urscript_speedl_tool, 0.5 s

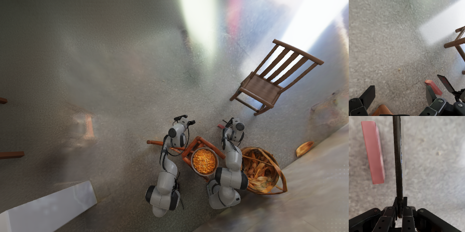R 546 1474 176, 23 97 9, 62 -21 76, 10. L 52 1243 208, 41 84 37, 87 -48 14, 88. Camera 1601, -7 97 21, 100 8 0

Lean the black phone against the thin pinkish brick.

speedl(in_tool([0.008, -0.026, 0.053, 0.01, 0.00, 0.00]), a=5) # right
rq_move(254) # right
speedl(in_tool([0.000, 0.000, 0.000, 0.00, 0.00, 0.00]), a=5) # left
rq_move(0) # left
